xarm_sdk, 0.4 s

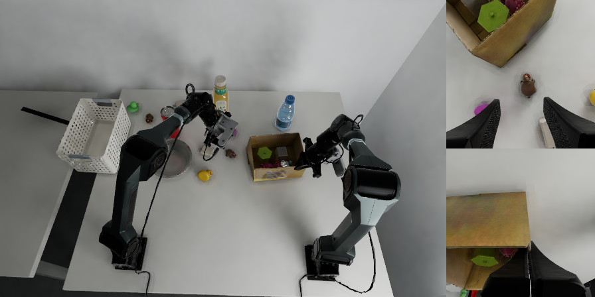R 287 -244 92, -7 42 -90, -99 -12 3, 3. L 392 17 88, -4 -39 -92, -85 50 -17, 57. Camera -167 -8 939, 52 3 -85, 5 -100 -1
right.set_servo_cartesian([287.0, -244.1, 92.0, 178.4, 25.5, -83.8])
right.set_gripper_position(31)
left.set_servo_cartesian([391.9, 16.6, 88.0, -169.5, -20.6, -123.9])
left.set_gripper_position(515)

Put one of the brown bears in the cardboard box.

right.set_servo_cartesian([284.9, -243.7, 92.8, 177.8, 25.8, -84.0])
right.set_gripper_position(0)
left.set_servo_cartesian([389.6, 18.9, 85.8, -171.0, -20.7, -123.7])
left.set_gripper_position(512)
